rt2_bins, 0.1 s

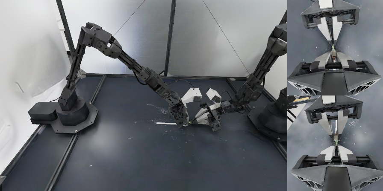R 7 -107 13, -7 85 -52, 99 2 -10, 5. L 5 -60 19, 0 -55 -83, -100 0 0, 18. Camera -492 120 552, 79 3 -61, 4 -100 0

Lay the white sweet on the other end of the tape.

0 128 128 128 128 128 128 255 128 128 129 128 128 128 219
